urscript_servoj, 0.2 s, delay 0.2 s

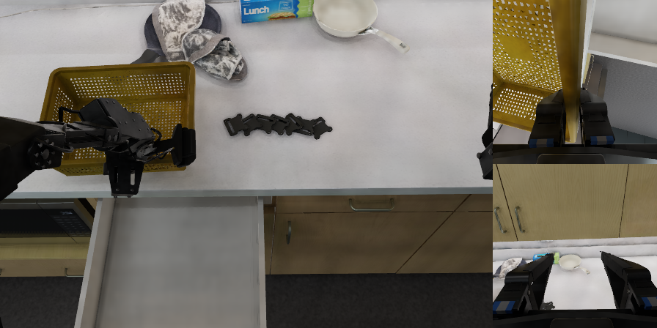R joints 1 -55 68 0 -16 0, 293 -294 463, 100 -1 4, -1 -100 -1, 67. L joints -15 28 24 46 40 32, 411 282 111, 22 42 -88, -97 -3 -26, 11. Camera -15 15 845, 50 1 -87, -1 -100 -2
servoj([0.0251, -0.9685, 1.1901, 0.0026, -0.2741, -0.0018]) # right
rq_move(0) # right
servoj([-0.2634, 0.4895, 0.4148, 0.8103, 0.6916, 0.5498]) # left
rq_move(213) # left

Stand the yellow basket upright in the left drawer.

servoj([-0.2938, 0.4577, 0.4878, 0.8423, 0.6745, 0.4826]) # left
rq_move(255) # left
